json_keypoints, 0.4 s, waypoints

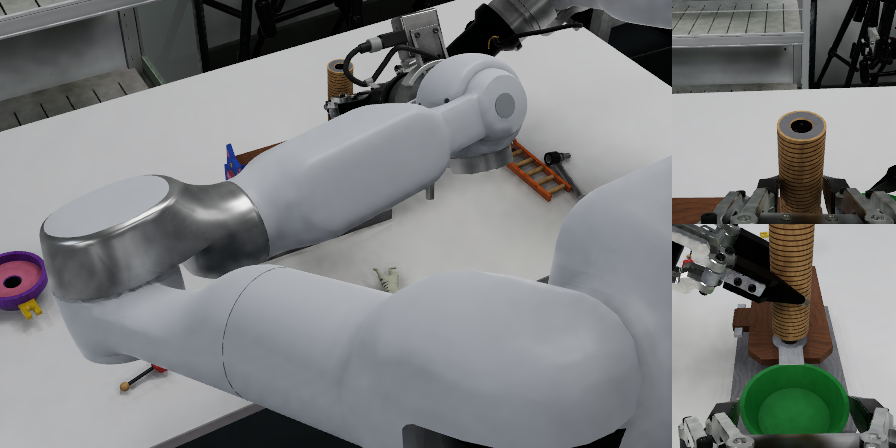R 599 -115 92, 6 82 -57, 100 -8 -1, 75. L 605 -50 149, 86 -6 -51, -8 -100 -1, 30. Camera -211 454 807, 64 -39 -66, -52 -85 0
{"right": {"points": [591.2, -213.1, 160.5, 551.1, -111.2, 92.2, 646.0, -118.6, 91.6]}, "left": {"points": [502.3, -42.4, 210.3, 603.3, -74.5, 148.7, 607.2, -24.8, 149.4]}}

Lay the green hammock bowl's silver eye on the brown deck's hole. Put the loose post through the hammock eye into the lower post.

{"right": {"points": [591.3, -213.1, 160.6, 571.5, -112.8, 92.1, 625.6, -117.0, 91.7]}, "left": {"points": [502.2, -42.3, 202.5, 604.4, -59.2, 141.0, 605.9, -39.3, 141.3]}}
